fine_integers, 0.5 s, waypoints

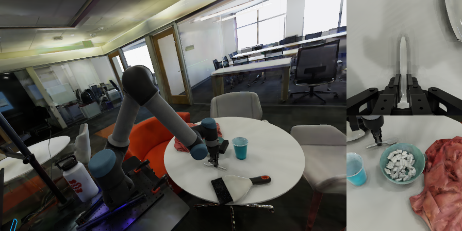R 510 -209 30, 0 0 -100, -97 -24 0, 8. Camera -10 -659 679, 53 76 -37, 74 -63 -24
51025,-20939,3005,24723,-19335,52,813

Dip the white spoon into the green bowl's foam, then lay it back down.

51045,-20919,2552,24690,-19323,111,0
